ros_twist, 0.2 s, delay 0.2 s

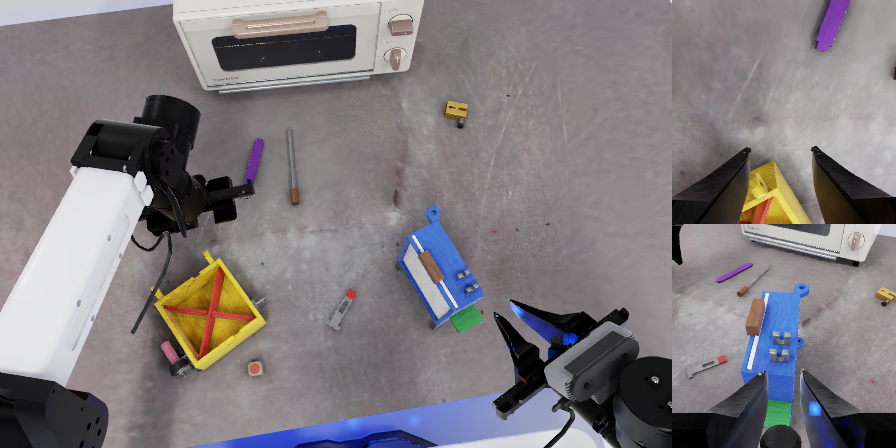R 226 -197 191, 79 38 -48, 43 -90 0, 21. L 430 158 89, 8 -11 -99, 5 -99 11, 38. Camera 153 10 764, 34 -4 -94, -14 -99 0

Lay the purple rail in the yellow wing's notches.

right_twist: {linear: {x: 0.000, y: 0.000, z: 0.000}, angular: {x: 0.00, y: 0.00, z: 0.00}}
right_gripper: {position: 0.020}
left_twist: {linear: {x: 0.156, y: -0.091, z: -0.068}, angular: {x: 0.09, y: -0.69, z: -0.52}}
left_gripper: {position: 0.038}
